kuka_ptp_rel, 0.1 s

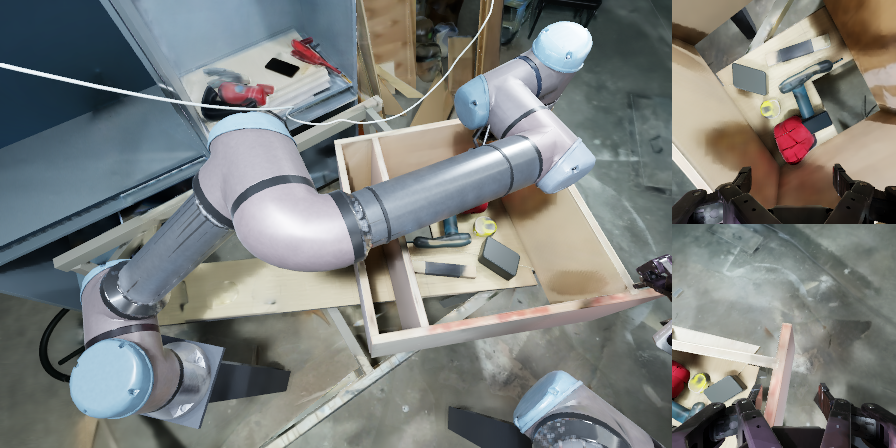R joints 58 -129 147 -124 -94 -151, 294 -466 347, 19 -19 -96, -86 -50 -7, 64. L joints 34 -33 38 -104 -86 -43, 622 -229 316, 15 -9 -98, 21 98 -5, 88. Camera 74 18 966, 41 15 -90, 19 -98 -8

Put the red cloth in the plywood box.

R: GRIP(63.1)
L: PTP_REL {A1 0.00, A2 0.10, A3 -0.20, A4 0.08, A5 0.00, A6 0.00}
